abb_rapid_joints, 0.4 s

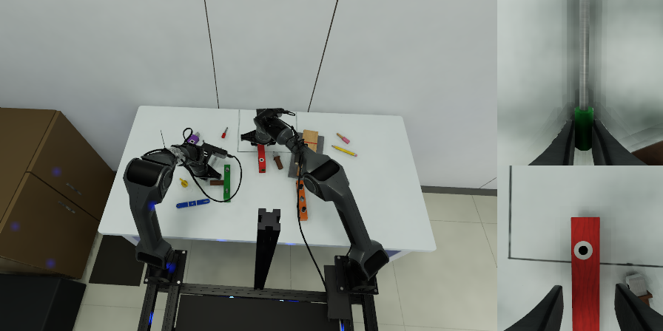R joints 38 138 -128 -10 69 36, 451 2 89, 26 3 -97, 9 -100 -1, 40. L joints -13 109 -56 0 35 6, 331 223 16, 8 -3 -100, -36 -93 0, 13. Camera -179 21 1016, 49 3 -87, 4 -100 -1
T_ROB_R: MoveAbsJ [38.5,138.1,-128.0,-10.1,69.2,35.7], vmax, fine, tool0;
T_ROB_R: g_MoveTo 39.9;
T_ROB_L: MoveAbsJ [-13.1,108.8,-56.4,-0.1,34.6,6.3], vmax, fine, tool0;
T_ROB_L: g_MoveTo 12.7;

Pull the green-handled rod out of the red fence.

T_ROB_R: g_MoveTo 40.9;
T_ROB_L: MoveAbsJ [-12.6,109.6,-56.4,-0.1,33.6,6.6], vmax, fine, tool0;
T_ROB_L: g_MoveTo 0.0;
